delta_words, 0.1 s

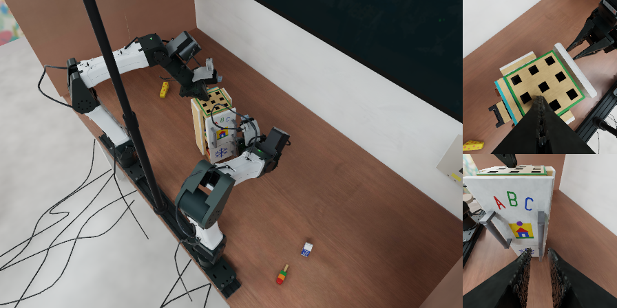R 34 872 700, -42 40 81, 89 0 46, 25. L -84 783 805, 57 82 -4, -7 0 -100, 0. Camera 1070, 0 81 59, 100 0 0

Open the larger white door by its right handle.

R left 2 away 1 tipaway 0 close 1 L left 8 down 28 away 3 tipnear 1 ccw 1 tipleft 6
